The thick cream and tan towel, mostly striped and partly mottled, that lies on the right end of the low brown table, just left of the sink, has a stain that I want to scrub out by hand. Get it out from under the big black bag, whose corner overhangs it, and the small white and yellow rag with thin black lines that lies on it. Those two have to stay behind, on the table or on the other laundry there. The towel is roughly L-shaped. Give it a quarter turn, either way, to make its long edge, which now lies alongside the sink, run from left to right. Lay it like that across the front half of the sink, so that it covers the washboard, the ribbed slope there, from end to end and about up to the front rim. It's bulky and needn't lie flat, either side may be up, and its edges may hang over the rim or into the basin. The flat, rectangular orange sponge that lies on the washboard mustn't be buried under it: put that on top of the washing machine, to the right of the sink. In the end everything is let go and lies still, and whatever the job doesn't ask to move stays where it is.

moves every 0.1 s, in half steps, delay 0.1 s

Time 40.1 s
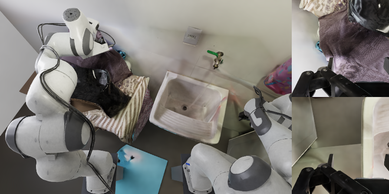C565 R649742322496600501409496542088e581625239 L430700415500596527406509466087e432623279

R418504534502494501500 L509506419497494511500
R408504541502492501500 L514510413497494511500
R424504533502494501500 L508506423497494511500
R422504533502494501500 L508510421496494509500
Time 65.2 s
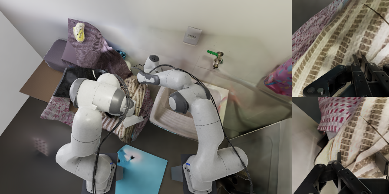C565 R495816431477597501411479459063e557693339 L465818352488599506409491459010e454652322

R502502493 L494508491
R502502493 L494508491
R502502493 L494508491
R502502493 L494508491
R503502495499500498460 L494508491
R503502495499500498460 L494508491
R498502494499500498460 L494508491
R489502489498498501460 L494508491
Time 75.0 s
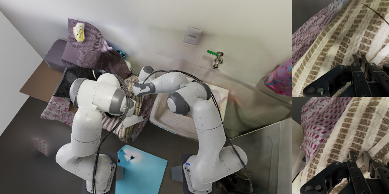C565 R486815407477597501411480459021e552678334 L465818352488599506409491459010e454652322

R504500499499498498489 L494508491
R504500499499498498491 L494508491
R504500499499498498491 L494508491
R504500499499498498491 L495508491
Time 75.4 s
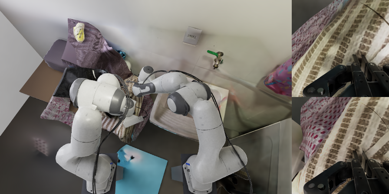C565 R486815407477597500411479459010e552678334 L465818352488599506409491459010e454652322

R504500499 L494508491
R504500499 L494508491
R504500499 L494508491
R504500499 L495508491
R504500499 L495508491
R504500499 L494508491
R504502499 L494508491
R504502499 L494508491
R504502499 L494508491
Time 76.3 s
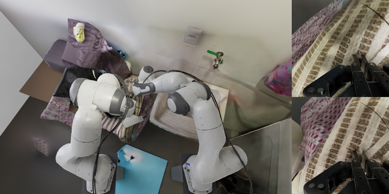C565 R486815407477597500411479459010e552678334 L465818352488599506409491459010e454652322

R504502499 L494508491
R504502499 L494508491
R504502499 L494508491
R504502499 L494508491
R504502499 L494508491
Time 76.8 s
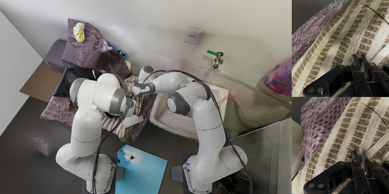C565 R486815407477597500411479459010e552678334 L465818352488599506409491459010e454652322

L494508491
L494508491
L494508491
L494508491
L494508491
L494508491
R506482498499500496491 L499488488496498499490
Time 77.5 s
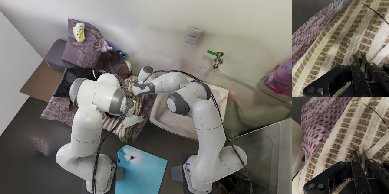C565 R486815407478597500411480458010e552678333 L465818352488599506409491459010e454652323

R510464497498500492491 L503470487495498495490
R517436493496502486491 L510442485493498489490
R522416490493502483491 L518414481491498484490
R533398483492504479491 L526384474491500482490
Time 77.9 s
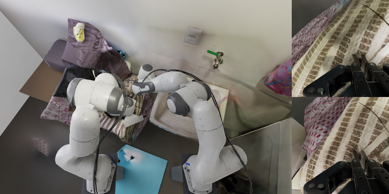C565 R487811407481598498411482458010e552675332 L467817352491600503410493458010e450650322

R537388478494504479491 L530364471493502481490
R542378472496504478491 L532350465495504481490
R545372465496506478491 L534344458495506483490
R541362460496506478491 L525340454496508486490
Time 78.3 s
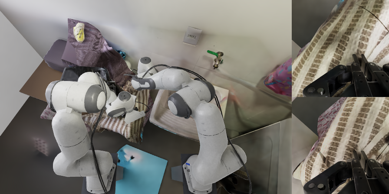C565 R494797406492599494410490457010e552665327 L476803350505600498411503455010e435641316

R530356459497506482491 L510336454497508490490
R514344461498504486491 L492330456499508496490e467400291
R500340463499506490491 L478322458500508500490e414424295
R490384470500506494491 L467356463501508504490e426442325
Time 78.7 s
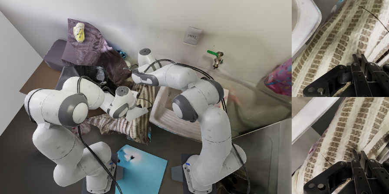C565 R502777403502599490410498457010e554654320 L484785347516599495412512455010e425631302

R492382469503506495491 L465340464499508504490e383462326
R490418478503506497491 L468364467499508504490e396474352
R500396477503508495491 L477340467499508502490e364492350
R497418482505508497491 L478364473501508502490e381498373
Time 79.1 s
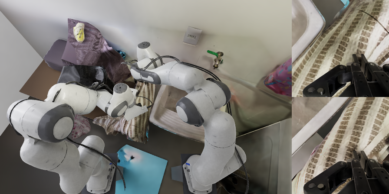C565 R503763400505599488409499458009e556646315 L484773345516599494411512457010e417627289

R509396479505512497491 L486346477502510499490e363516377
R519378476505516497491 L490338478501512498490e359530391
R533362470505522497491 L495340481499518498490
R545354465506526498491 L495352483498522499490
